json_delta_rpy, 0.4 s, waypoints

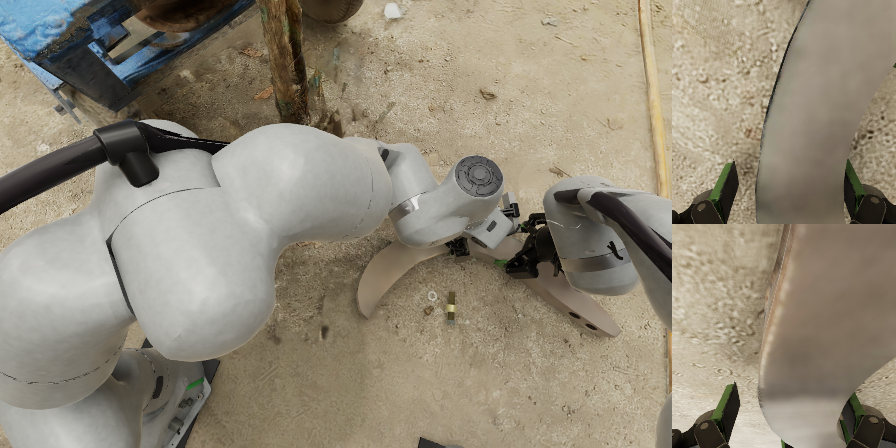R 499 -299 28, 9 37 -93, -98 18 -2, 88. L 489 -176 22, 10 -16 -98, -92 -40 -3, 87. Camera 164 -6 838, 31 10 -95, 33 -95 0

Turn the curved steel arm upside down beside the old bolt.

{"right": {"position": {"x": 3.2, "y": 4.7, "z": 10.3}, "rotation": {"roll": 0.5, "pitch": 0.2, "yaw": 0.0}}, "left": {"position": {"x": -3.3, "y": -1.3, "z": 22.0}, "rotation": {"roll": -0.7, "pitch": 0.2, "yaw": 0.0}}}
